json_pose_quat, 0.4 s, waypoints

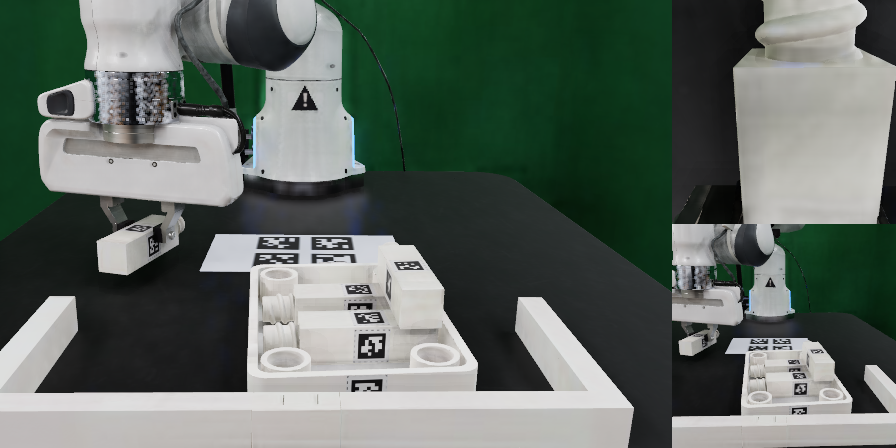R 350 -179 41, 1 0 -100, 36 93 0, 30. Camera 1019 -65 239, -95 11 -28, 11 99 2
{"arm": {"position": [0.350, -0.179, 0.041], "rotation": [0.004, 0.183, 0.983, -0.001], "gripper": 0.030}}

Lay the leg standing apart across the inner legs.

{"arm": {"position": [0.458, -0.072, 0.093], "rotation": [0.000, 0.069, 0.998, 0.002], "gripper": 0.015}}
